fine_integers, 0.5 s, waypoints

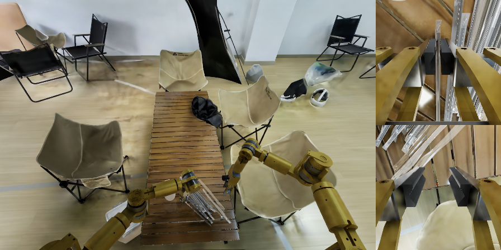R 470 -184 135, 2 10 -99, 99 -15 0, 35. L 459 65 18, 7 3 -100, 72 -70 3, 6. Camera -76 70 1252, 70 -2 -71, -1 -100 2
47046,-18357,13503,-23253,-20088,-1199,3490,45854,6541,1758,-28883,-12228,-1243,595

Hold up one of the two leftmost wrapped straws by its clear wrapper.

47048,-18341,13515,-23241,-20074,-1218,3600,45990,6718,4136,-28884,-12286,-1248,41
